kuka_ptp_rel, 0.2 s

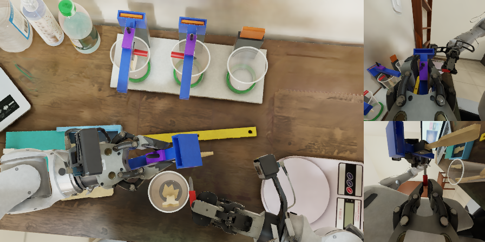R joints -99 -33 57 -120 28 -19 33, 215 -28 204, 18 98 -2, 6 -4 -100, 10. L joints 76 -34 -37 -112 60 -20 33, 290 35 260, 31 -94 17, -95 -31 0, 19. Camera 227 -1 1007, 16 2 -99, 14 -99 0

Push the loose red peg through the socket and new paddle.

R: PTP_REL {A1 -0.87, A2 -1.66, A3 -0.56, A4 -0.64, A5 1.30, A6 0.61, A7 -1.19}
R: GRIP(0.0)
L: PTP_REL {A1 0.03, A2 -0.05, A3 -0.04, A4 -0.01, A5 0.00, A6 -0.06, A7 -0.05}
L: GRIP(0.0)
